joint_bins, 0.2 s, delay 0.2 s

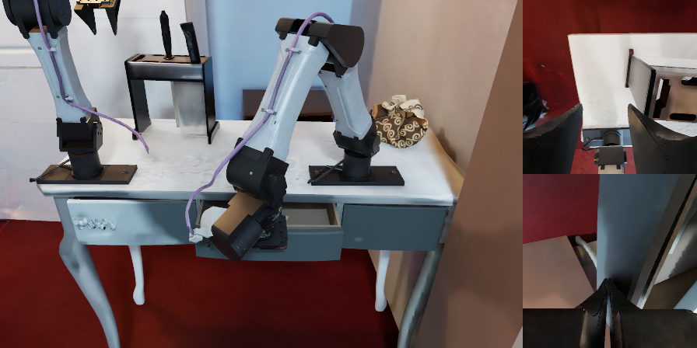R joints 141 123 70 -55 21 50, -183 -119 -50, 45 9 -89, 89 6 45, 0. L joints 1 80 100 -81 2 3, 268 310 282, 48 -3 -88, -5 -100 0, 50. Camera -810 -101 489, 86 1 -51, 1 -100 0

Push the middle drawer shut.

115 114 108 141 131 114 0 128 128 128 128 128 128 148
